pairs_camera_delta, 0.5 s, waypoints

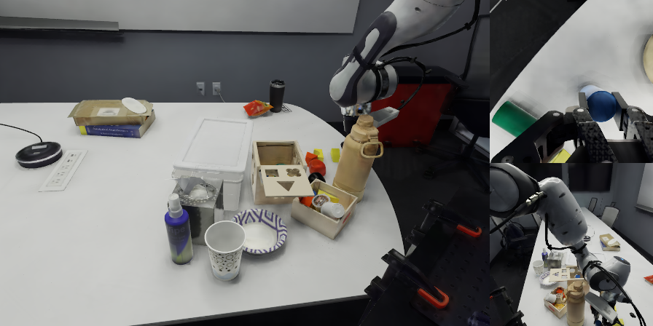R 371 -3 983, 14 92 37, -75 34 -56, 30. Camera 592, 3 -83 -56

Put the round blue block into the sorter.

position x=-20 y=-72 z=-42 rotation rx=-0.2 ry=+0.3 rz=-0.4 grip=-29
